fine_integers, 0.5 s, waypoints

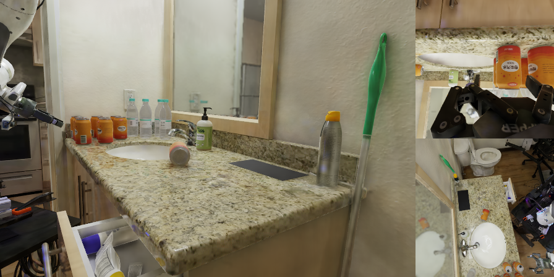R 457 125 95, 69 -53 -50, 60 80 -1, 81. Camera -294 -838 211, 92 38 -15, 38 -92 3
45677,12462,9496,6665,20135,-3989,8057

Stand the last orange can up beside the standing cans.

41876,2468,7611,7686,20332,-6255,8054
